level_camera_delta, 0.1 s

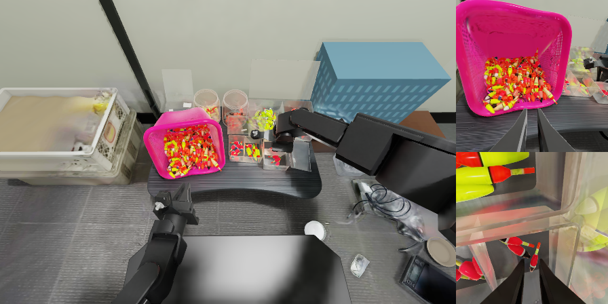R 195 638 395, 14 97 21, 13 -23 96, 16. L -115 533 194, 13 22 97, 98 -14 -10, 12. Base. Camera 656, 0 87 50, 100 0 0

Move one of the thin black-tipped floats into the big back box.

R500501502500500500499 L500500500500500500501 B500500500
